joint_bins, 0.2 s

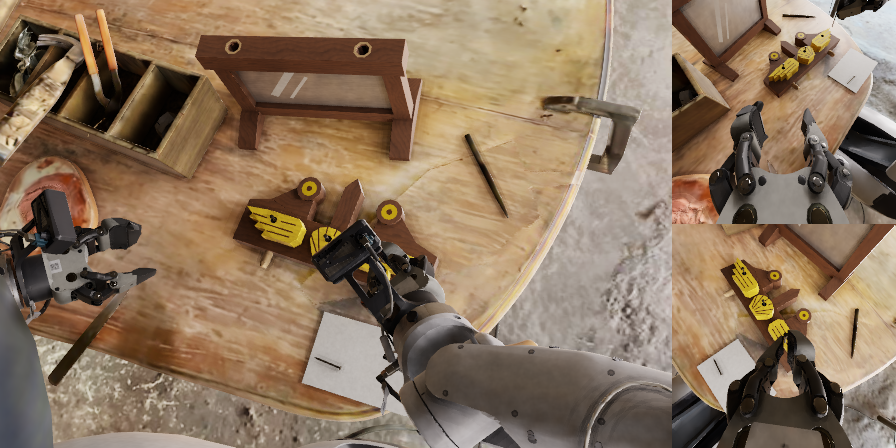R joints -8 -50 -30 -120 -20 41 7, 360 13 104, 57 58 -58, 76 -65 10, 4. L joints 13 8 31 -111 44 -19 26, 296 316 133, 56 -67 -49, -77 -64 0, 49. Camera 179 -161 851, 26 30 -92, 27 -94 -23

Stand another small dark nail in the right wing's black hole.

109 131 139 135 124 126 113 0 128 128 128 128 128 128 128 106
